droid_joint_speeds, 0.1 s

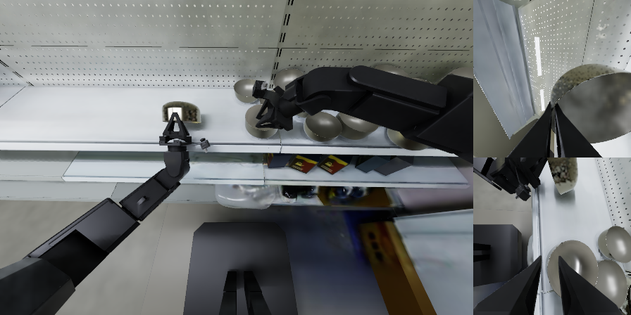R joints -65 41 77 -107 -59 20 51, 522 -49 112, 23 58 -78, 97 -11 21, 27. L joints 10 -31 -40 85 -85 46 -45, 548 213 107, 79 -1 61, 61 -1 -79, 4. Torso joints 60. Base. Camera 217 24 428, 49 0 -87, 0 -100 0

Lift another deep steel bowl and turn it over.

[-0.05, -0.02, 0.00, 0.42, -0.62, 0.47, 0.00, 0.72, 0.00, 0.00, 0.00, -0.02, 0.00, 0.01, 0.00, 1.00, 0.000, 0.000, 0.000, 0.00]
